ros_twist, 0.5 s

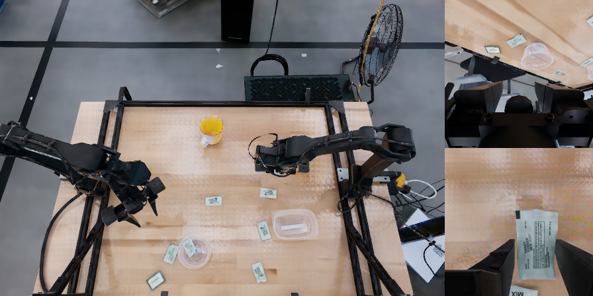R 68 -189 60, 23 4 -97, -1 -100 -4, 31. L -141 224 195, -52 -37 -77, 58 -81 0, 49. Camera -307 6 1039, 42 0 -91, 1 -100 0

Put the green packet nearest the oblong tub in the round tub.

right_twist: {linear: {x: -0.023, y: 0.071, z: 0.014}, angular: {x: 0.04, y: -0.06, z: 0.30}}
right_gripper: {position: 0.027}
left_twist: {linear: {x: 0.000, y: 0.000, z: 0.000}, angular: {x: 0.00, y: 0.00, z: 0.00}}
left_gripper: {position: 0.050}
